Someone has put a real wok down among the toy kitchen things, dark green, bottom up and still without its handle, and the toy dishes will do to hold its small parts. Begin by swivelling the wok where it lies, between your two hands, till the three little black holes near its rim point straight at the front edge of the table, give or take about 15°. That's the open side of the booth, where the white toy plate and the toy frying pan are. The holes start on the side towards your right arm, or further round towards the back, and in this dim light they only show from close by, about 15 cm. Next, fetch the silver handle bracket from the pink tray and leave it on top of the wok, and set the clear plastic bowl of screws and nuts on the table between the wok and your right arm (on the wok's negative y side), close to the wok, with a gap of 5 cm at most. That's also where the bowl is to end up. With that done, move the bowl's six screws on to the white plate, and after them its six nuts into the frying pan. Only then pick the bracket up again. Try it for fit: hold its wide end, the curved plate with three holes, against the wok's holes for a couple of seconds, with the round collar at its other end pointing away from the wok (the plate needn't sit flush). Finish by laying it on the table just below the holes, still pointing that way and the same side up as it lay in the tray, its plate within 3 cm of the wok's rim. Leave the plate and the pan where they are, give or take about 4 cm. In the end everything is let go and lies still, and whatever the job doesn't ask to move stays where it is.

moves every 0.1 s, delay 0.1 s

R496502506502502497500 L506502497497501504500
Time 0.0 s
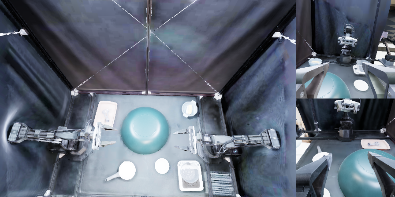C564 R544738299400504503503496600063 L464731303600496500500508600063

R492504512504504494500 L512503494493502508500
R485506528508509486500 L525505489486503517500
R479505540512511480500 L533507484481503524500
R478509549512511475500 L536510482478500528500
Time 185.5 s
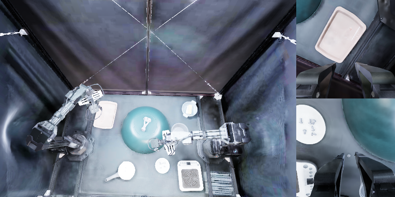C564 R540784299492600497484502599018 L418758363500600502589499546036

R528517500501506494500
R512522498
R504522497
R502514497
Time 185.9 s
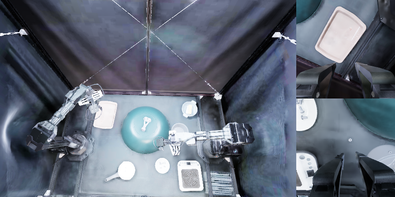C564 R550790300499600499492501600019 L418758363500600502589499546036

R502506496
R500500497
R502500497
R501499496
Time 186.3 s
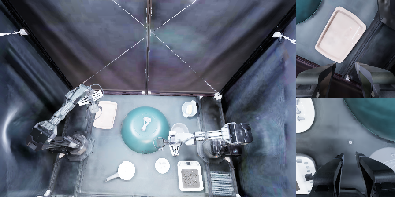C564 R550792300500600499493501600019 L418758363500600502589499546036

R501499496
R501499497
R501500496
R501499497
R501499498
R500499497
R501499497
R501499497
R501499497
R501499498
R501499497
R501499498
R501499498
R501499498
R500499498
R499498498
R499498498
R500499498
R499498498
R499498498
R503509500500500499500
R505518502501500498500
R504529502
R502534501
R501527501
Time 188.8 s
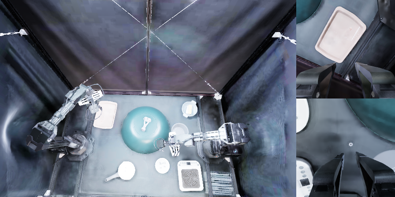C564 R552799300502600500492500600019 L418758363500600502589499546036

R500517500
R500511500
R501509500
R500505500
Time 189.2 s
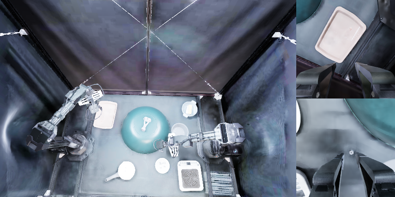C564 R551806300501600500492500600019 L418758363500600502589499546036

R501502500
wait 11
R500501500
R499503500
R500502500
R500502500
R500502500
R501503500
R500502500
R500503500
R501503500
R501502500
R501502501500500500495
R501502500500500500495
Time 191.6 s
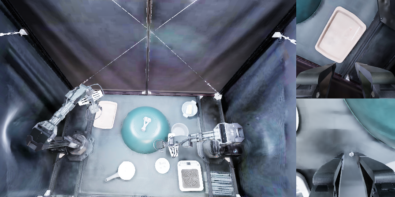C564 R551807300501600500493500600019 L418758363500600502589499546036

R500503501500500500492
R500502500499500500493
R501503499499500499494
R502503499499500499495
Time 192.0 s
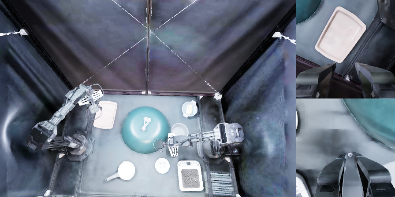C564 R551807300501600501493499600009 L418758363500600502589499546036

R502503498500500499495
R502503498500500499495
R501502497499500499495
R501503497499499499495
